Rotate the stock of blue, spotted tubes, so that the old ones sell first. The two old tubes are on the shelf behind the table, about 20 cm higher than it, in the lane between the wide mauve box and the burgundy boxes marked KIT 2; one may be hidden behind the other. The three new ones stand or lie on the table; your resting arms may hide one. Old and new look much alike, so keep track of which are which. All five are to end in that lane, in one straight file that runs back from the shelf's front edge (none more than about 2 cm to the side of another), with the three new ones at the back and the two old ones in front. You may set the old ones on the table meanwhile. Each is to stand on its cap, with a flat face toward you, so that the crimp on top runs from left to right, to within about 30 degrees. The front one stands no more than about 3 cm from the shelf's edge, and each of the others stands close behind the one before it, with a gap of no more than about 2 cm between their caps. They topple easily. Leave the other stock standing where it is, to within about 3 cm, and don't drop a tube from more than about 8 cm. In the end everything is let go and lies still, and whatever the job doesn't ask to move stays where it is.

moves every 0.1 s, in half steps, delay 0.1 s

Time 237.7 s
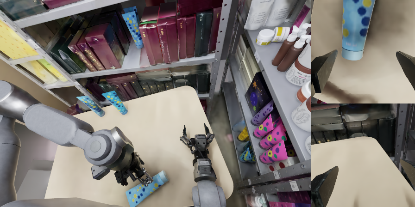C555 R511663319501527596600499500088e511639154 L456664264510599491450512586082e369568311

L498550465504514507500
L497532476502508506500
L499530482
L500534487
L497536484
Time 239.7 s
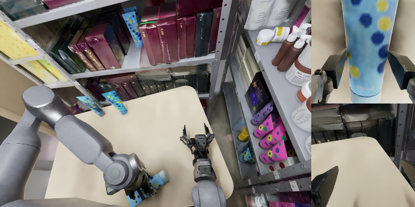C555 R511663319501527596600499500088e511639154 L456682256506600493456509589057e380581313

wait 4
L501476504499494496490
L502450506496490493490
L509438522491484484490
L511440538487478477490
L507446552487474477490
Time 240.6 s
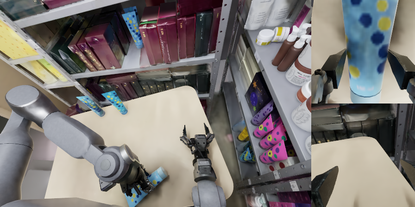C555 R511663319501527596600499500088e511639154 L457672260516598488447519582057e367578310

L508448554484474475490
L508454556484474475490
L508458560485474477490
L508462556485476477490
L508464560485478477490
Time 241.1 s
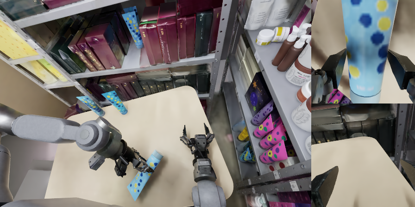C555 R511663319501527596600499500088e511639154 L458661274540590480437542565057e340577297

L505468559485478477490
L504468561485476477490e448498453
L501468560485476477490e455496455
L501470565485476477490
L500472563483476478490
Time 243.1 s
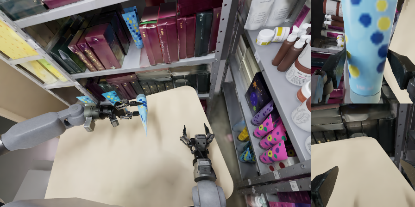C555 R511663319501527596600499500088e511639154 L457632333598514512489597476057e317587272

L493480552482476476490
L494478550482476474490
L493480548484476474490
L493482546484478475490
L491482547484478475490
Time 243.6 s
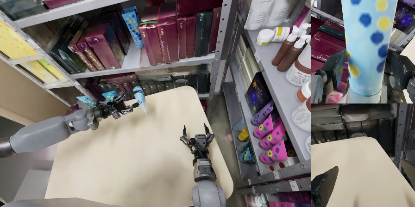C555 R511663319501527596600499500088e511639154 L454628346595496532517591462057e318591272

L492478548486476473490
L493482546484476474490
L494482542484478474490
L492480542484478474490e511534501
L492480542484478474490e513538502
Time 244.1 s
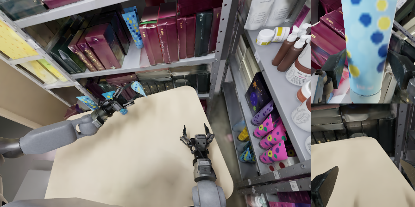C555 R511663319501527596600499500088e511639154 L451624359582482554546578456057e321597274

L491480538484478474490
L493480538486478475490
L494480535486476475490
L494478535484476474490
L495478533484478474490
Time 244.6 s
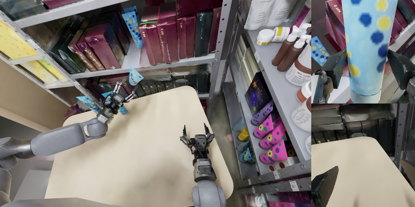C555 R511663319501527596600499500088e511639154 L447621370563475574571558460057e326605276

L493478533486478473490
L493478531486478473490
L493480531486478475490
L492478530486476475490e536542510
L492478530484476475490e541544511
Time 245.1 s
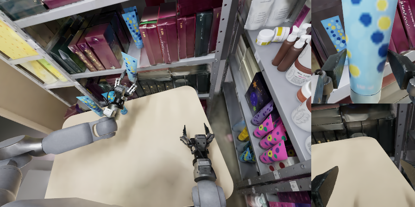C555 R511663319501527596600499500088e511639154 L444617380539475589589535471057e334613280

L493478527484476474490
L491476526486478475490
L500482513493488483490
L494482514493486483490
L490484522487478479490
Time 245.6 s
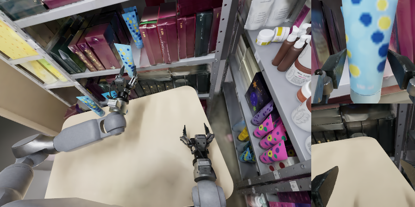C555 R511663319501527596600499500088e511639154 L441614385518481596598515485057e344621284

L496474522484474475490
L498472521484474475490
L500476513493486485490e547532505
L502484506e519522492
L496502501
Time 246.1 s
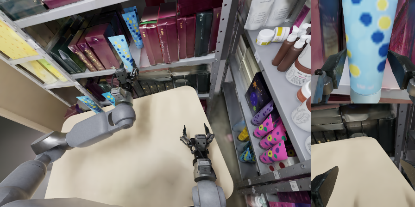C555 R511663319501527596600499500088e511639154 L441611389500489599600500500057e355627287

hold
L502496499
L502496499
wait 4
L502508522
L506516546498504501490
L500514563
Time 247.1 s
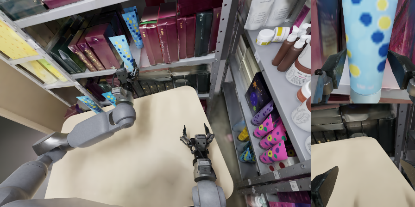C555 R511663319501527596600499500088e511639154 L443612393503490599600500497057e357628287

L494504564e523506506
L498502563e530510508
L496508564
L495506566
L497500566
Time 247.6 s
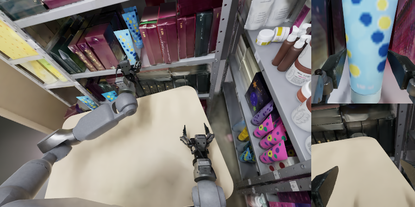C555 R511663319501527596600499500088e511639154 L443613408503490599600500497057e363628290

L499500565
L499504565
L497502566e536496516
L496502564e538496516
L493502540
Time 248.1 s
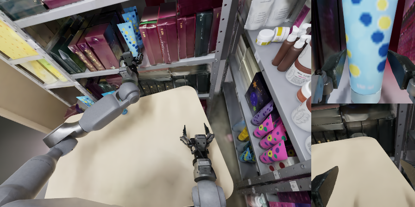C555 R511663319501527596600499500088e511639154 L445614423503490599600500497057e370625295

L492502536
L499500538
L498500540
L495498525
L495502518
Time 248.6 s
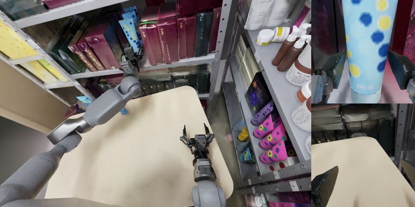C555 R511663319501527596600499500088e511639154 L445615431502490599600500498057e375624297

L499500519
L498500521
L495498518
L496504514
L497508511
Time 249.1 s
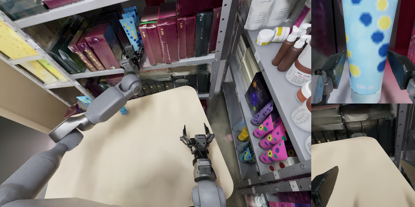C555 R511663319501527596600499500088e511639154 L445615435502490599600500498057e377623299

L499510511
L497510509e502488508
L497510505e498488507
L496508501
L494508502
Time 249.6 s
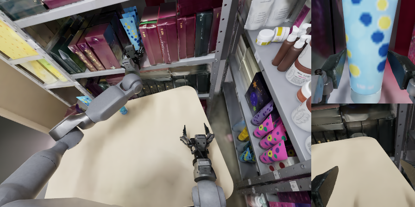C555 R511663319501527596600499500088e511639154 L446615436503489599600500497057e378621300

L494508502
L494508502
L494508502
L494508502
L494508502
L496506501
L496506501
L496506501
L496506501500498500526
L496506501500498500526
L500506500500500500523
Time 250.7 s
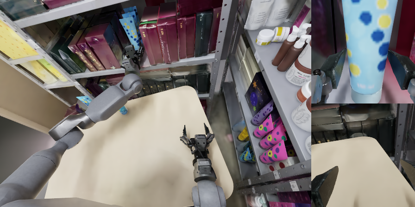C555 R511663319501527596600499500088e511639154 L444618437501490599600500499074e378621300

L510492497501502498508
L508490498
L506490498
L504494499
L502496499
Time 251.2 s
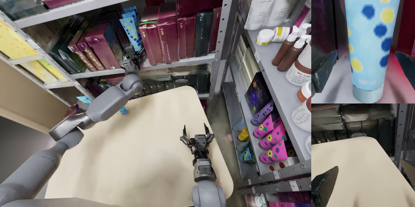C555 R511663319501527596600499500088e511639154 L445617436502489599600499498081e377622299

L499492475
L497488449
L497492434494502502500
L500492431488502502500
L500486431485502500500
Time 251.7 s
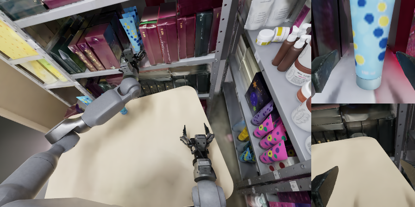C555 R511663319501527596600499500088e511639154 L443616425501494600600500499081e371623296

L502484429485502500500
L498486430485502500500
L498486430484502501500e481518479
L496484430484500501500e488520481
L498484430485500498500
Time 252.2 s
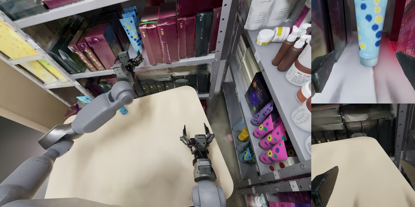C555 R511663319501527596600499500088e511639154 L442613408501509600600501499081e364626292

L498492432489500499494
L499500434493500498494
L499520435493498496495
L500530437495498497500
L501542441495498497500e503542461
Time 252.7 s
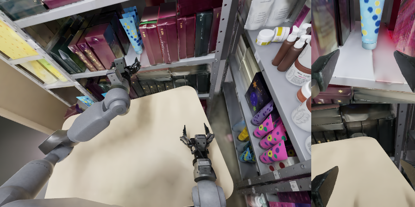C555 R511663319501527596600499500088e511639154 L441614392500516599600499500076e362631287

L502548443e504544457
L498552446495498497500
L495550447
L493552448496500499500
L491554448e495542443
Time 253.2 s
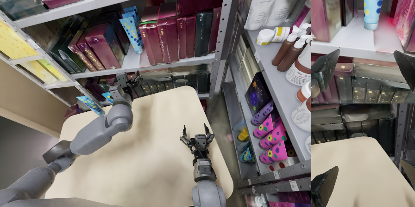C555 R511663319501527596600499500088e511639154 L441625379499518598600497502076e361639277

L487550450496498499500e499546435
L487560450493498498500
L482552453
L479552452496498501500e489530434
L479554450e492534425
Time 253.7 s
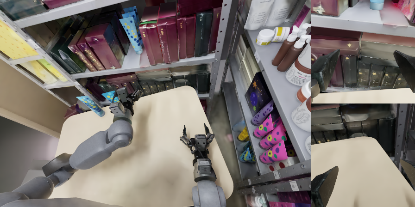C555 R511663319501527596600499500088e511639154 L436636368497520598600497504076e358646264

L479556450
L472552454496498499500
L472548454e481516430
L470548455496498501500e483516422
L463554455494498500500
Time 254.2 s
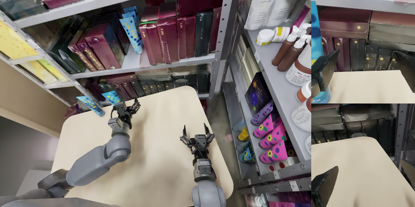C555 R511663319501527596600499500088e511639154 L430649356496522597600497505076e353650248

L460544458
L458542458496498501500e470494436
L461542460e475496432
L457544461496498501500
L470526476
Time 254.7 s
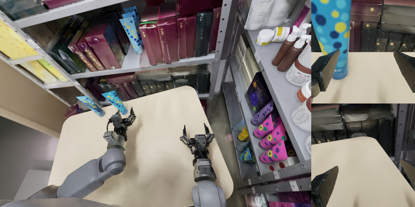C555 R511663319501527596600499500088e511639154 L420659347494524597600497507076e346649233

L475520480
L471518481498498501500e487492462
L469524480e487492458
L479516485
L481512491
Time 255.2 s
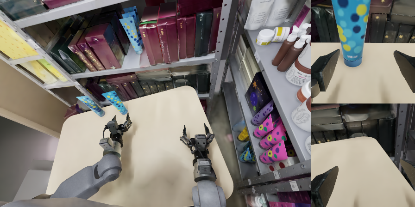C555 R511663319501527596600499500088e511639154 L414663343493525596600498508076e341646226

L482510495499500502500
L484512496
L487510498e497498484
L486510496501500502500e499498482
L484512494
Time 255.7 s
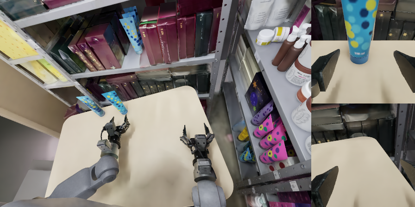C555 R511663319501527596600499500088e511639154 L410664342493525597600499508076e339644224

L484512496499498502500
L489508499
L496506499
L498506499
L498506499
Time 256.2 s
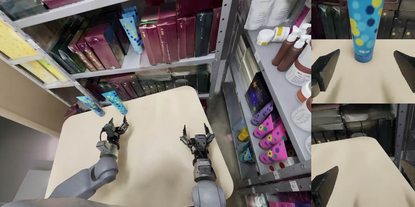C555 R511663319501527596600499500088e511639154 L409665342492525596600500508076e338644223

L498504499
L498504499
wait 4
L498512520
L496524537500502500500
L495522552
L495518554
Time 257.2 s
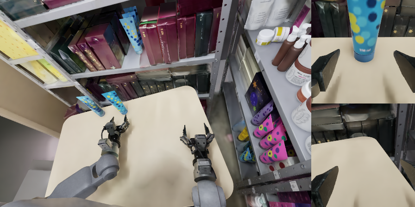C555 R511663319501527596600499500088e511639154 L408670347493526596600500507076e339645225

L495510552
L497506545
L496502537
L500500521
L499500517
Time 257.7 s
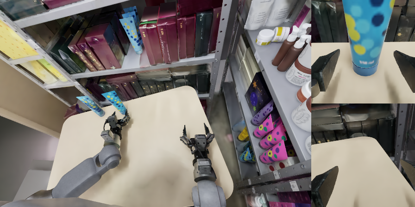C555 R511663319501527596600499500088e511639154 L407672357492525596600500508076e341646230

L501500518
L500498521
L501498518
L501498516
L501498516e509506502
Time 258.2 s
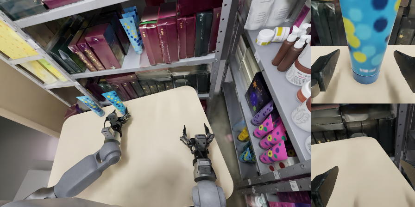C555 R511663319501527596600499500088e511639154 L407672360492526596600500508076e342647232

L503498516e510506499
L501498510500500500460
L501498504500502500460
L502498501500502500460
L502498501500500500460
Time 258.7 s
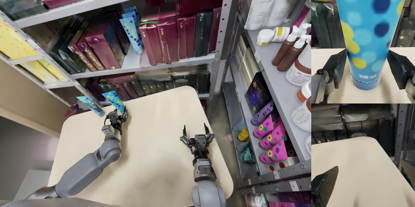C555 R511663319501527596600499500088e511639154 L407672362493526596600500507054e343647232

L502498501500500500460
L502498499500500500460
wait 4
L503476503499502498490
L506452505
L519424521501506498490
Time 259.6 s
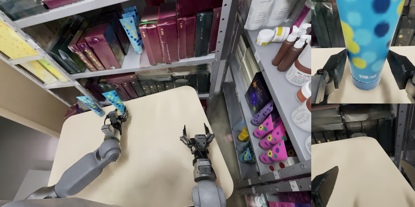C555 R511663319501527596600499500088e511639154 L407670362494528596600500506054e344648235

L534412536501508498490
L545400547503508497490
L555398550503506497490
L560398553501506498490e557516573
L562398552501506498490
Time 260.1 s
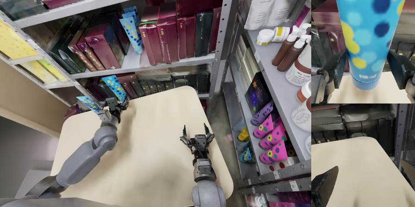C555 R511663319501527596600499500088e511639154 L419649372501530595600500499054e350648247

L560398553504506499490
L559404551504506499490
L559408551502506499490e543472600
L562408552502506499490e538460606
L551406552505506503490
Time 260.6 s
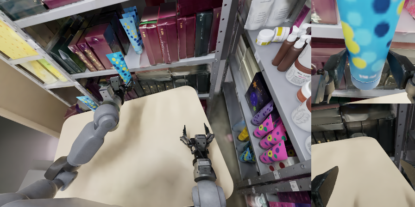C555 R511663319501527596600499500088e511639154 L435627384507529595600499493054e363647267

L545416547504506501490
L521452529e508468548
L504480513e492478523
L495500504
hold
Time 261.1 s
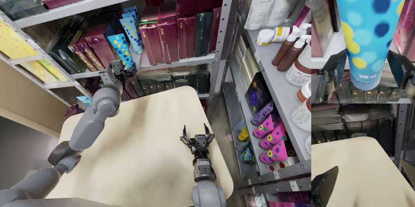C555 R511663319501527596600499500088e511639154 L441617390510528596600500490054e367640279

hold
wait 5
L501504525
L504510547
L503510560e487460539
L505508559e484452544
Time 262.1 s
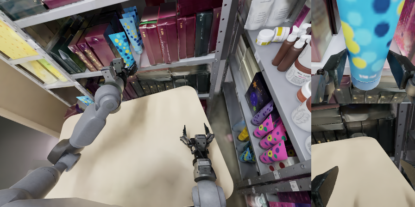C555 R511663319501527596600499500088e511639154 L442618397510528595599498490054e367637283

L502502562
L504506561
L506506561e502462535
L505506559e500458535
L499500538
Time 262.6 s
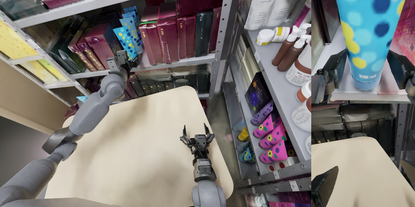C555 R511663319501527596600499500088e511639154 L443619412510527596600499490054e366629291

L499504532
L508504533
L504502534e502472522
L504502528e496470520
L501500523
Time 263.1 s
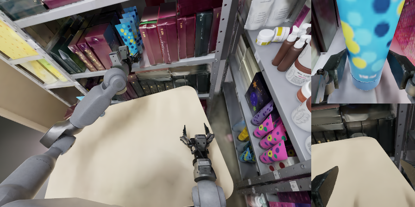C555 R511663319501527596600499500088e511639154 L444620420509528596600499491054e367623295

L501502518
L503502516
L505504511
L505508509e496486507
L505512509e496486507
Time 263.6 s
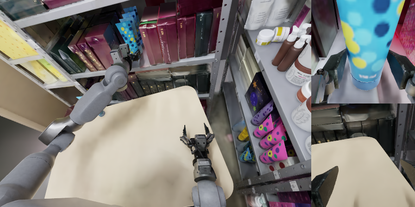C555 R511663319501527596600499500088e511639154 L444621423509528596600499490054e368621297

L500508506
L499506502
L500506500
L500506500
L500506500
L500506500
L500506500
L500506500
L500506500
L500506500
L500504500
L500504500
L501504498
L501504498
L500504500
L500504500
L499504498500500500526
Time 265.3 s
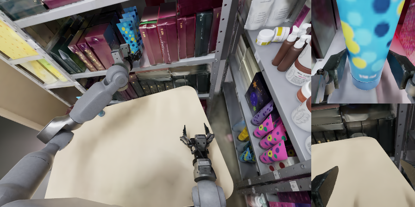C555 R511663319501527596600499500088e511639154 L444621424509527596600499490054e367619298

L499504498500500500526
L500502500500500500523
L501488502502500499508
L501486502
L502492499
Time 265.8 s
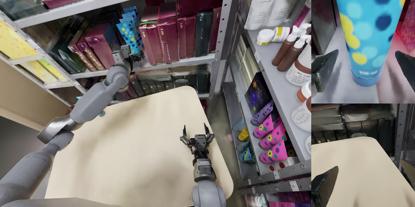C555 R511663319501527596600499500088e511639154 L444623424509528596600500491079e367620298

L502494499
L502496499
L499492475
L495488449
L497488434
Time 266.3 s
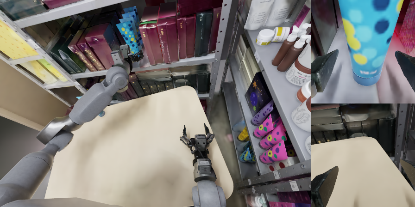C555 R511663319501527596600499500088e511639154 L443621420509527596600500491079e365620297

L500488431
L502486430
L500488429
L494494433500496500500e480504487
L490500438502490499500e491508490
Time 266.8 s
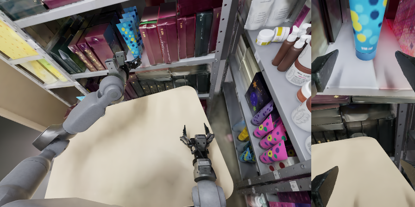C555 R511663319501527596600499500088e511639154 L441618403507527596600499493079e360624292

L481514445502488499500
L472530448501486498500
L463538453501488498500
L461540455500492500500
L456540457500492500500
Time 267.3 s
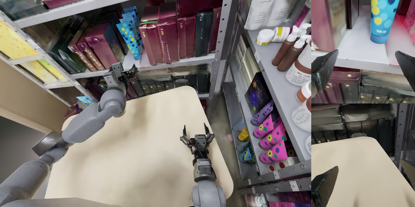C555 R511663319501527596600499500088e511639154 L432623392496525597600498504079e356629285

L460538458500492500500e479534452
L460540458498494501500e480538448
L458542456498494499500
L452536458
L454536459500496500500
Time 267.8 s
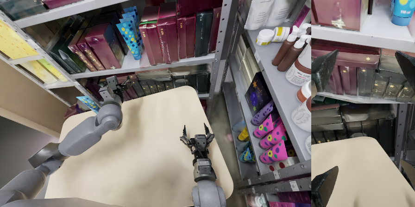C555 R511663319501527596600499500088e511639154 L421632382491525596599498510079e349635274

L454536459500494500500e475526439
L456538459e481532430
L456542459498496499500
L452536460
L454536459500496500500
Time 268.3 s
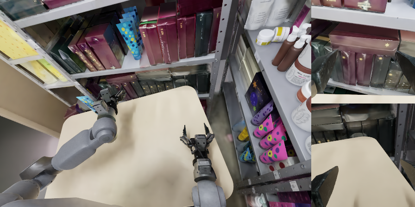C555 R511663319501527596600499500088e511639154 L409640372487524596599498514079e341638260

L454536459e470506434
L454536459e475508430
L450540459498496499500
L451536461
L452534460
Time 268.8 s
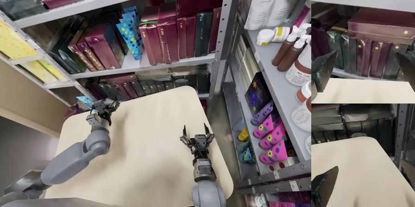C555 R511663319501527596600499500088e511639154 L398648363485524596599498517079e332636245

L452534460499498502500e466480443
L452534460e472484442
L452538460
L449534461
L451532461
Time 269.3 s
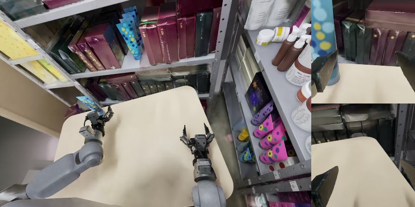C555 R511663319501527596600499500088e511639154 L385656353483524596598498518079e323629234

L452532460e469462459
L470522476e487482471
L473522479
L471518480
L468522478
